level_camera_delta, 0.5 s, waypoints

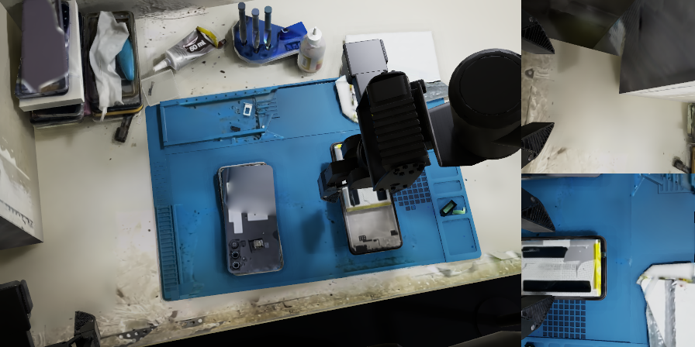R 142 814 224, 0 100 0, 99 0 15, 72. L -267 795 36, -26 86 44, 94 13 30, 80. Camera 852, 0 96 29, 100 0 0

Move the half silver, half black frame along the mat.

R539508506500501500494 L500500500500500500499
